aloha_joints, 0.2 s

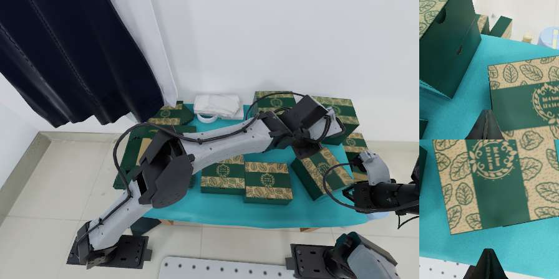R joints -33 50 38 -66 -21 -42, 160 -342 105, 37 19 -91, 21 -97 -12, 0. L joints -61 142 127 -25 7 12, 306 -280 123, 26 -72 -64, -96 -27 -9, 0. Camera -22 6 623, 55 5 -83, 5 -100 -3
[-1.058, 2.479, 2.209, -0.432, 0.123, 0.215, 0.00, -0.582, 0.865, 0.657, -1.144, -0.370, -0.738, 0.00]

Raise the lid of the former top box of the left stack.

[-1.059, 2.547, 2.253, -0.452, 0.094, 0.167, 0.00, -0.470, 0.771, 0.604, -1.119, -0.226, -0.554, 0.00]
